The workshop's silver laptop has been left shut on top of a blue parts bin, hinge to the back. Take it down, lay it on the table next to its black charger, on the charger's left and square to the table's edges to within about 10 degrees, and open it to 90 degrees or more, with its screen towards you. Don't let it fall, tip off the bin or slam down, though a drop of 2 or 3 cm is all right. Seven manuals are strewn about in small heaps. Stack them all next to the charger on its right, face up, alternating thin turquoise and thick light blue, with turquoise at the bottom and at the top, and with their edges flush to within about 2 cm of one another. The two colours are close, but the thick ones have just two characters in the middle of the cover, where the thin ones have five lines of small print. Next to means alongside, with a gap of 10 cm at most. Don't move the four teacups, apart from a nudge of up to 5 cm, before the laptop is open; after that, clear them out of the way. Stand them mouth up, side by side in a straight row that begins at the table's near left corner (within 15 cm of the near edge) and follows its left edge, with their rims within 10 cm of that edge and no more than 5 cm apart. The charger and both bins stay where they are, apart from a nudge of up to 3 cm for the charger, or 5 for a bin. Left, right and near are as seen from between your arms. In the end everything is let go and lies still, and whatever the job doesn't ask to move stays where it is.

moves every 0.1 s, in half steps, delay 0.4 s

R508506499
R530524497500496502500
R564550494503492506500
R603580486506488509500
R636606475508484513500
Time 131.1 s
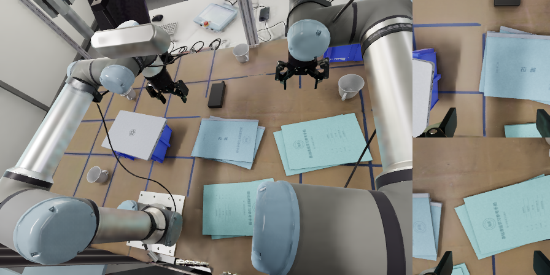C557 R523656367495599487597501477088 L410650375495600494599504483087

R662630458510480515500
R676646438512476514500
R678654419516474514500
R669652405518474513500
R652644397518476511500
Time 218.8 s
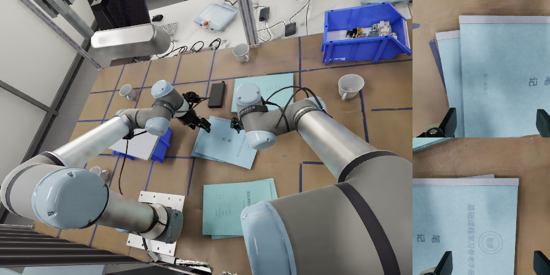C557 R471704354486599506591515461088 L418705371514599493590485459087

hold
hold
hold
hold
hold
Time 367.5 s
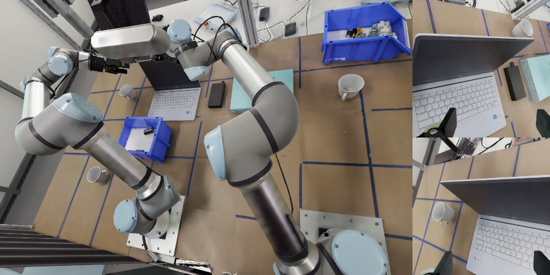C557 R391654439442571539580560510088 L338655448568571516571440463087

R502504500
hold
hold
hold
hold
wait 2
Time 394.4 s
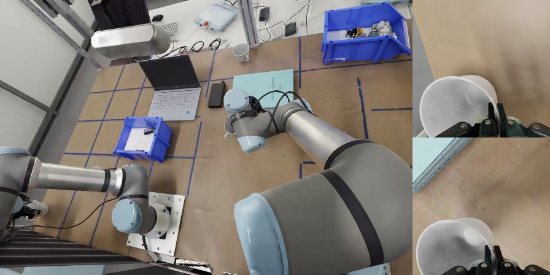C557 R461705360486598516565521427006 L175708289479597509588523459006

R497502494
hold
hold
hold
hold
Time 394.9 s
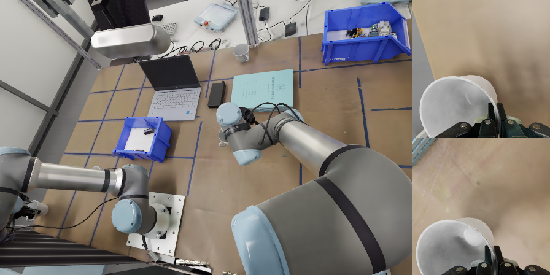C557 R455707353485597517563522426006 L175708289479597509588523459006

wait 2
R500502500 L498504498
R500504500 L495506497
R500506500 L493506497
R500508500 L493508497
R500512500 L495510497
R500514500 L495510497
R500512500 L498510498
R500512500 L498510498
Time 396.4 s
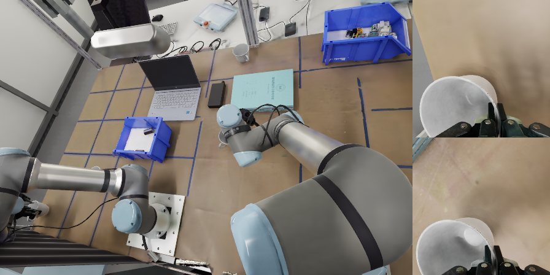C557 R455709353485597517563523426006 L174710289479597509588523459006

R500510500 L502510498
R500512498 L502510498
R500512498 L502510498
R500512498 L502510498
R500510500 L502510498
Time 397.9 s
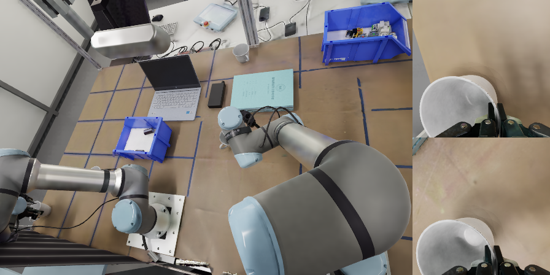C557 R455712353485597517563523426006 L174713289479597509588523459006

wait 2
R500498502500500500537 L502500500500500500535
R500498502500500500537 L502500500500500500535
R500498502500500500537 L502498500500500500536
R500498502500500500537 L502496500500500500535
R500496502500500500522 L504484499500500498524
R500496502500500500506 L506472497500500500509
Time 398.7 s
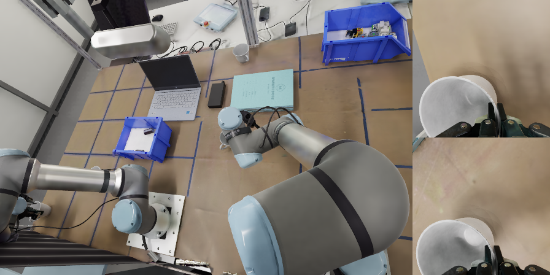C557 R455712353485597517563522426006 L174713289479597509588523459006

L508460497
L506460497
R502494500 L506456497
R502492498 L506454497
R502490498 L506450497
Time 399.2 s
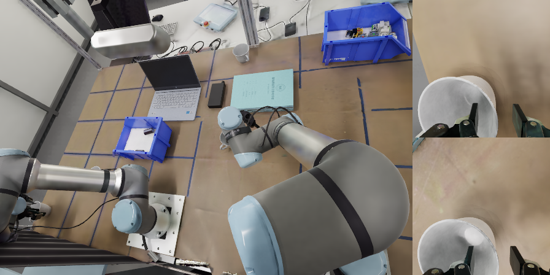C557 R455712353485598517563522426043 L175712289480597509589522459042

R502490498 L506448497
R502490498 L508446497
R502492498 L506452497
R502490498 L504452497
R501488496 L502450500
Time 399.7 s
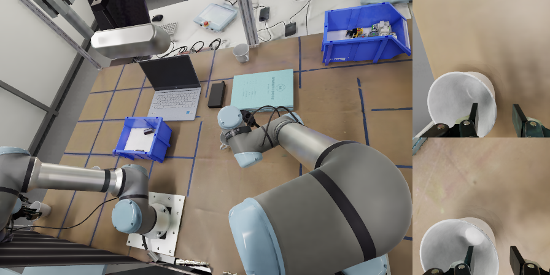C557 R455711353485597517563522426043 L176706288480597509588522459041

R501486496 L502448500
R501484496 L500446500
R501482496 L500444500
R501482496 L500444500
R501482496 L500444500
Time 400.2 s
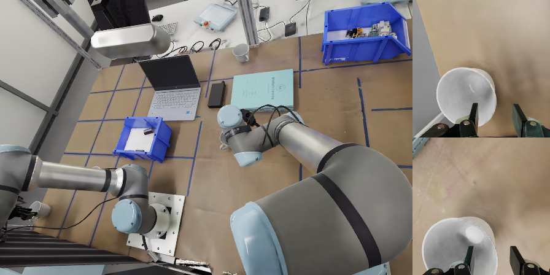C557 R456709353485597517563522426043 L177699288480597509588522459041

R502486498 L500450500
R502486498500500500540 L500450500
R502486498500500500540 L500450500
R501486496500500500540 L500448500
R503486495500500500540 L500448500
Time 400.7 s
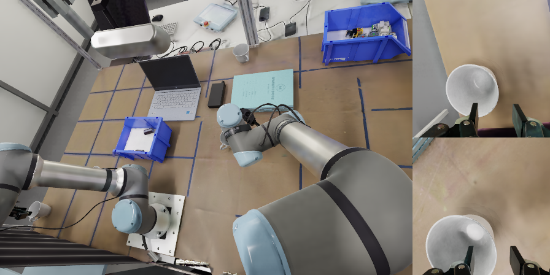C557 R456707352485597517563522426043 L177692288480597509588522459041

R503486495500500500529 L500450500
R502486498500500500513 L500454500
R502488498500500500505 L500456502
R502490498500500500505 L500460502
R502490498 L500462502
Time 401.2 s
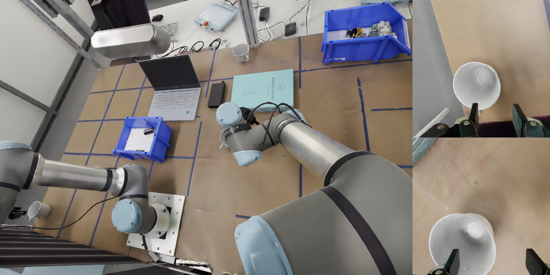C557 R456704352485597517563522426079 L177686288480597509588522459041

R502492498 L500466502
R502492498 L500470500
R500494498 L500472500
R500496498 L498474500
R500496498 L498476500
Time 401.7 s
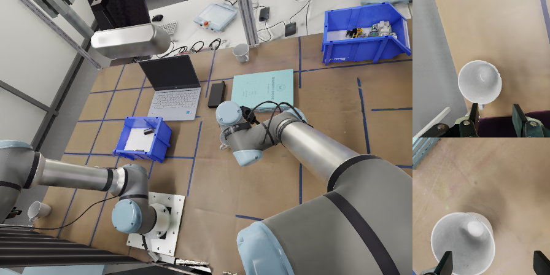C557 R457703351485597517563522426088 L177680288480597509588522459041

L500478500
L500478502
R500498498 L500480502
R500498500 L500480502
R500498500 L500482502
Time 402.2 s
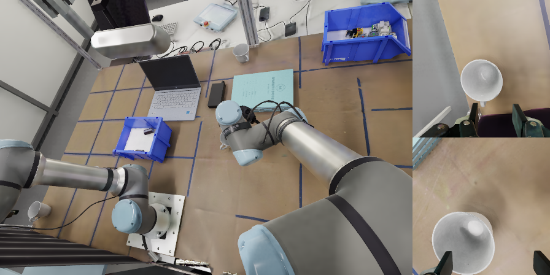C557 R457702351486597517563522426088 L177677288480597509588522459041

L500484502
R500498500 L500484502
L500484502
R500498500 L500484502
L500486502
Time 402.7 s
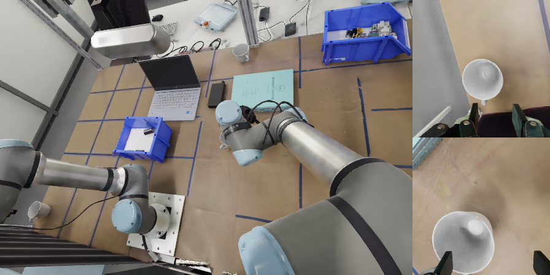C557 R457701351486597517563522426088 L177675288480597509588522459041

R500498500 L500486502
R500498500 L500486500
R500498500 L500486500
R502498498 L500484500
R502498498 L500486502
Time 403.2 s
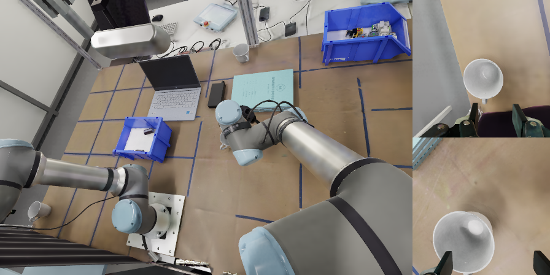C557 R457701351485597517563522426088 L177674288480597509588522459041

L500488502
L500490502
L500490502
L500492502
L500492502
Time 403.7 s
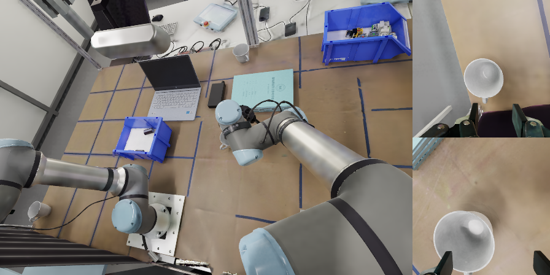C557 R457700351485597517563522426088 L177672288480597509588522459041

L500494500
L500498500
hold
hold
R518492511500504500500
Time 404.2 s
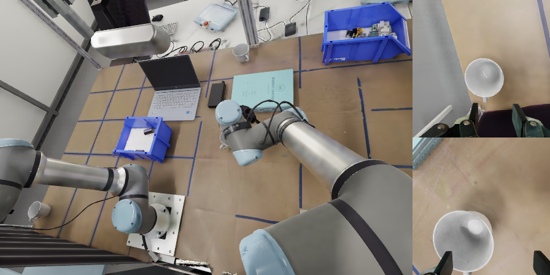C557 R457700351485597517563522426088 L177671288479597509588523459041

R568468532500518500500
R641434557500536500500
R718396573500556500500
R692408561500550500500
R739388552500562500500
R764380529502570500500
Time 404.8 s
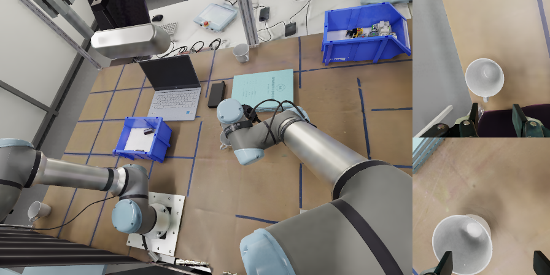C557 R460699352486598517561522424088 L177671288479597509588523459041

R715402517502558500500
R726398497502562500500
R708406482502556500500
R674420475500548500500
R624442478500534500500
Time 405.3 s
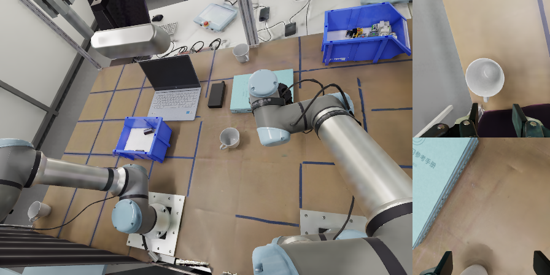C557 R492685361491598520537522410088 L177671288479597509588523459041

R574464484500522500500
R539480492500512500500
R518488497500506500500
R508492499
R504494501
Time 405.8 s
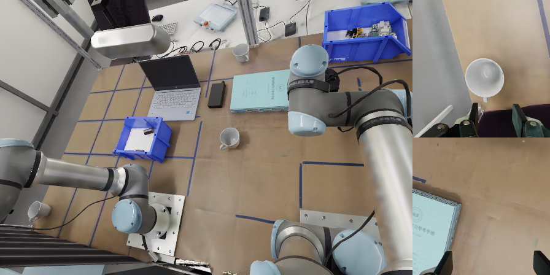C557 R521672359497598522511522403088 L177671288479597509588523459041

R502496502
hold
hold
L501500506
L503500522502498498500
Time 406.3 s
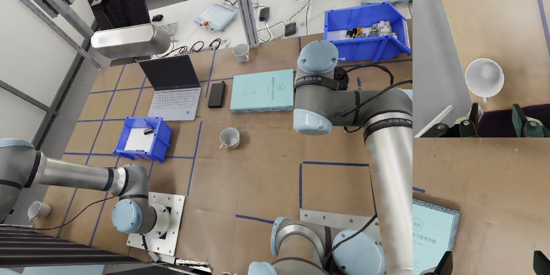C557 R524670358498598522508522403088 L177671288479597509588523459041

L507502547
L515506583501498496500
L522508616503498495500
L534512653503496493500
L549514685503496491500
L566518714502494490500
L587518741502494490500
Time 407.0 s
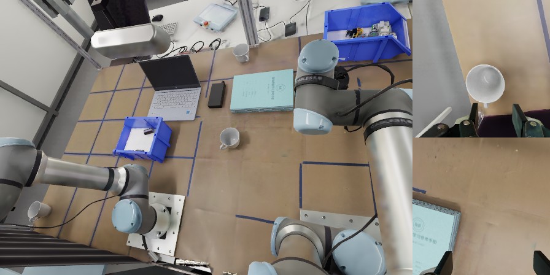C557 R524670359498598522507522403088 L178672293480598510589522460041

L573514691501496492500
L591516706500496490500
L614516723500494490500
L595512681501496492500
L624514707501494492500
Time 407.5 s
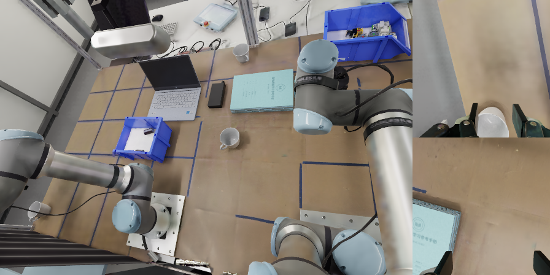C557 R524670359498598522508522403088 L185674320484598511591519463042

L653516727498494490500
L630512684499494492500
L664516707497494492500
L701518720496492490500
L667514676497494492500
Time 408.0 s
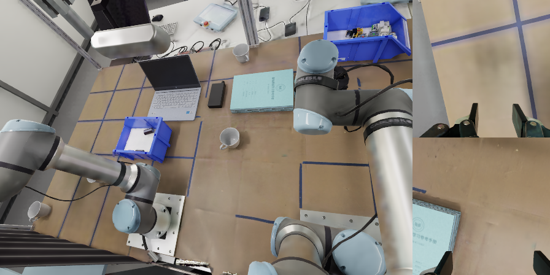C557 R524670359498598522508522403088 L200677351489599511593514465042

L706516692495494493500
L658510639495496495500
L703514658495494495500
L749516669493492495500
L710514637495494497500
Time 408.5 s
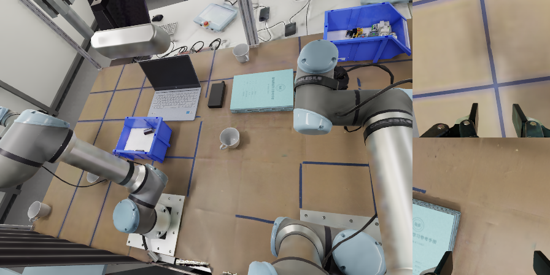C557 R524670359498598522508522403088 L225680382493599509594509468042

L757516644493492497500
L694510601496494499500
L744512607494494499500
L686508576494496499500
L742512583494494499500
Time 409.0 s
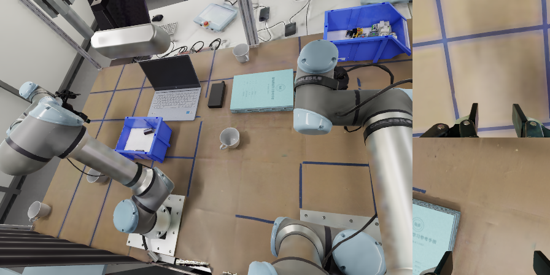C557 R524670359498598522508522403088 L255682406496600506596505471042

L792514580492492501500
L746512560494494501500
L790514552492492503500
L715510531494494503500
L758512520494494503500
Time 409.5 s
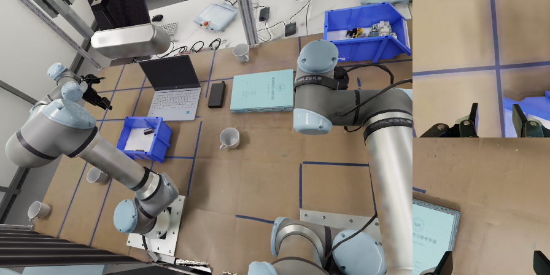C557 R524670358498598522508522403088 L288684421497600502597503474042

L798514502495492505500
L747510498497494505500
L780512478495494507500
L705508478497496505500
L740510458497494507500
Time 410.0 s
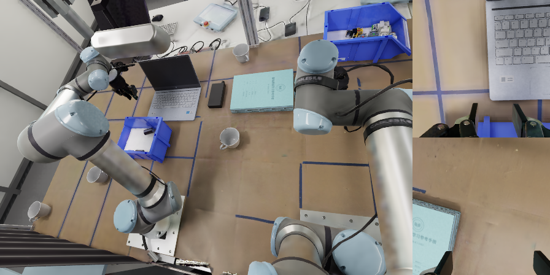C557 R524670359498598522508522403088 L327687429496600498597504478042

L769510435497492509500
L722508441499494508500
L744508419500494510500
L753510397500494510500
L701508414501496508500
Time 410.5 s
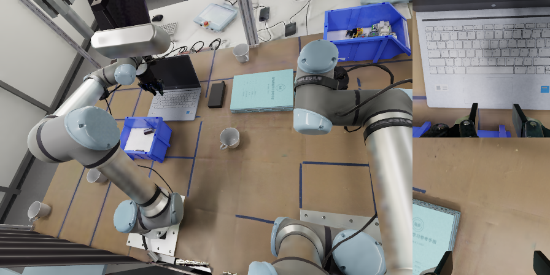C557 R524670359498598522508522403088 L365689426493600496598506481042

L714508391502494510500
L717508373504494510500
L672506394503496508500
L679506377504496510500
L675508363506496509500
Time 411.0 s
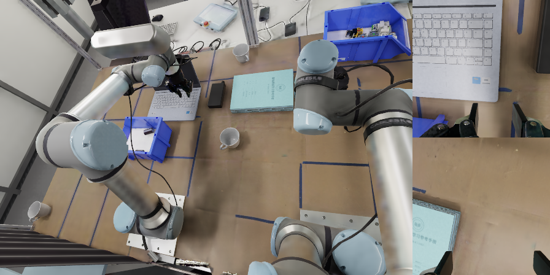C557 R524670359498598522508522403088 L401691415489599495598510484042

L680508346506494509500
L676508335507494509500
L662508333507494509500
L645506338509496509500
L622506349509496507500
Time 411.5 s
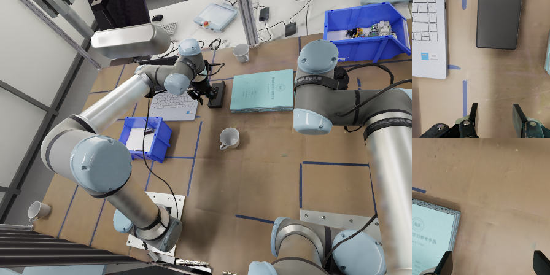C557 R524670359498598522508522403088 L430692397484599496598515487042

L603504366507498507500
L581502386507498505500
L561502409505498503500
L542500435
L526500457
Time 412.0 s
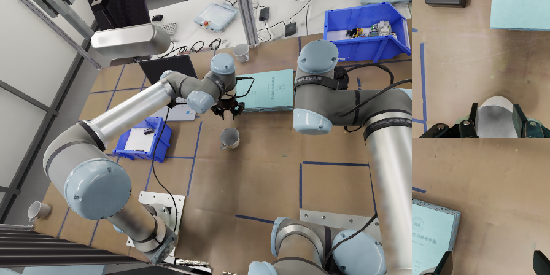C557 R524670359498598522508522403088 L453694373480598499597520491042

L514498475
L508498487
L505498491
L503498495
L502498498
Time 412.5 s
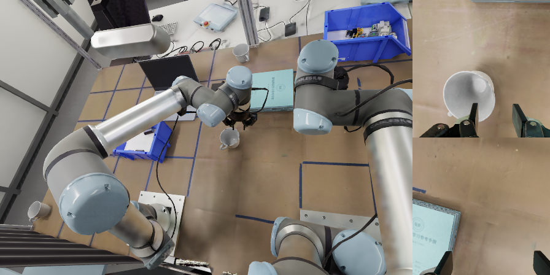C557 R524670359498598522508522403088 L462694361478597501597522492042

hold
hold
hold
hold
L498510498
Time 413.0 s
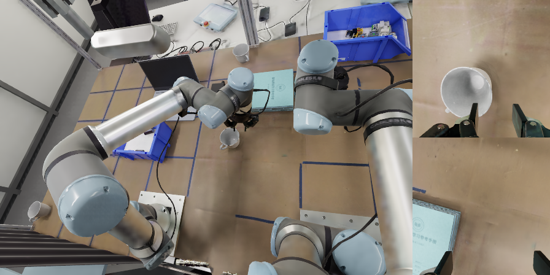C557 R524670359498598522508522403088 L463694359478597501597522492042

L495520497500502500500
L493532497
L491540497500504500500
L490546498
L490548498
L490546500500504500500
L490540500
L492536499
L492534501
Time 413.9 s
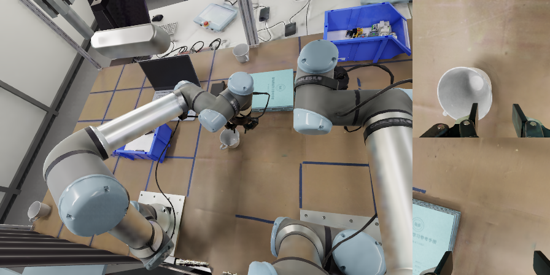C557 R524670359498598522508522403088 L462698359478598502597522491042

L492532501
L492530501
L492528501
L492526501
L494526501
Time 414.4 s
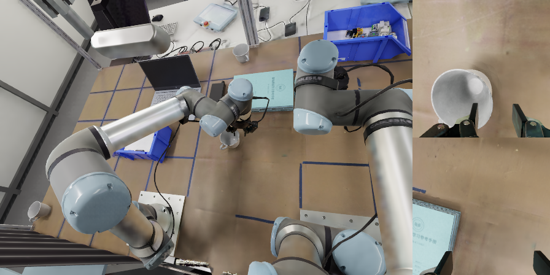C557 R524670359498598522508522403088 L461704358478598502597522489042

L494524501
L494522501
L496520501
L496518503
L496516503
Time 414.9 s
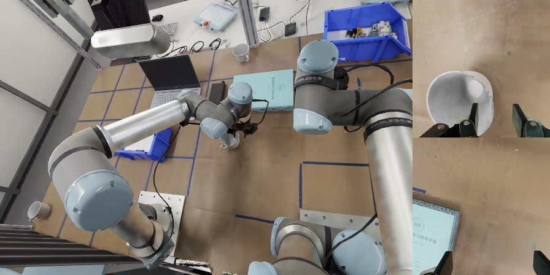C557 R524670359498598522508522403088 L460707358478598502597522489042

L496514503
L496512503
L496512501
L496512501
L496512501
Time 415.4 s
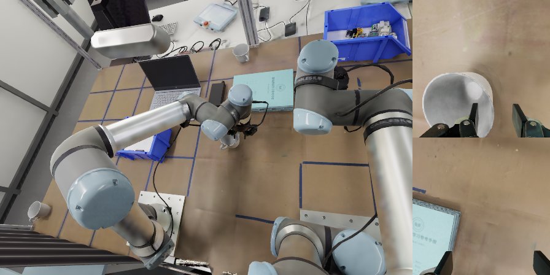C557 R524670359498598522508522403088 L460710358478598502597522489042

L496512503
L496512503
L496512503
L496512503
L496512503
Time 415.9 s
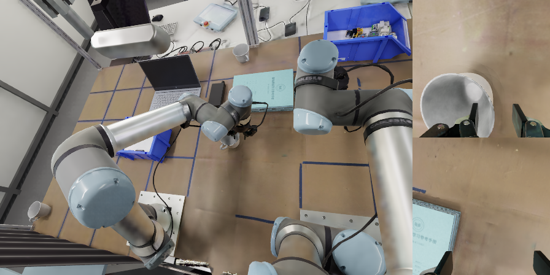C557 R524670359498598522508522403088 L459711358478598502597522489042

L496512503
L496510501
L498508500
L498506500
L498506502
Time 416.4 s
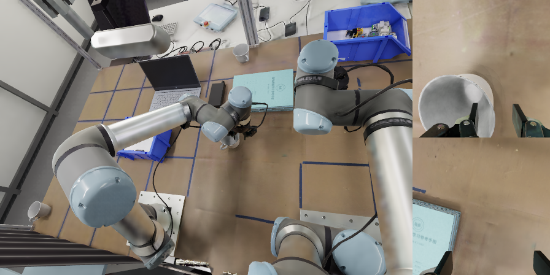C557 R524670359498598522508522403088 L459712358478598502597522489042

L498504502
L498504502
hold
hold
hold
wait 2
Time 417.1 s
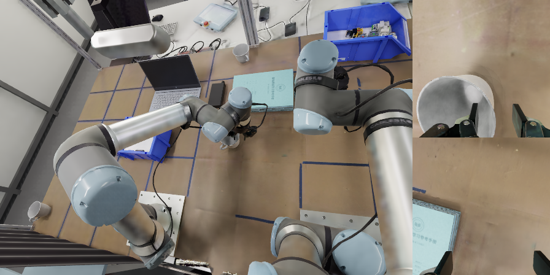C557 R524670359498598522508522403088 L459713358478598502597522489042

L502498500500502500460
L502498500500502500460
L502500500500502500460
L502500500
L502500500500500500472
L502500500500500500487
L502500498500500500493
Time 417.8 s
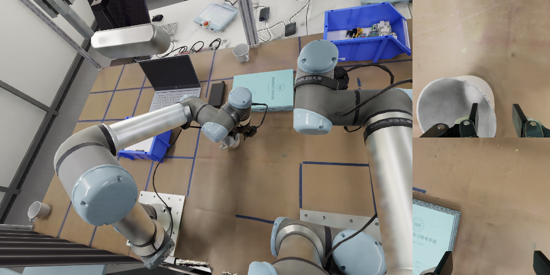C557 R524670359498598522508522403088 L458713359478598502597522489035

L500500498500500500493
L500500498500500500493
hold
hold
hold
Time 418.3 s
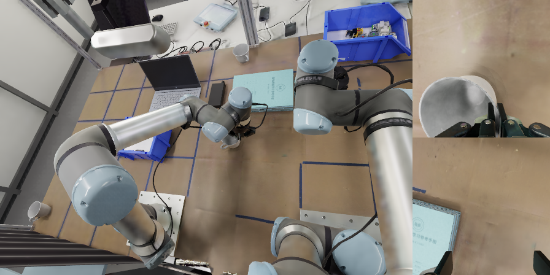C557 R524670359498598522508522403088 L459713359478597502597522488007

hold
L500494500
L500490500
L500462500
L500436500
L500402502
L500378502
L500358502
L500348502
L500362500
L500380500
L500416500
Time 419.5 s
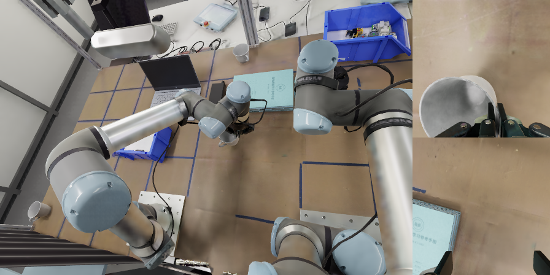C557 R524670359498598522508522403088 L459704358478597502597522488007

L500446500
L500470500
L500484502
L500492502
hold
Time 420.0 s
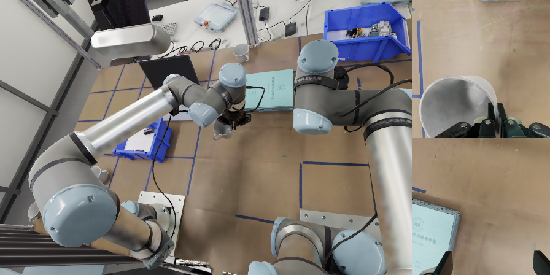C557 R524670359498598522508522403088 L459685358478597502597522488007

hold
hold
L500504500
L500504500
L500504500
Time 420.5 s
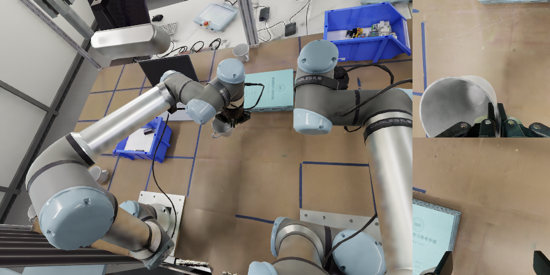C557 R524670359498598522508522403088 L459682358478597502597522488007

L498504498
hold
hold
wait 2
L497500507
L489502520
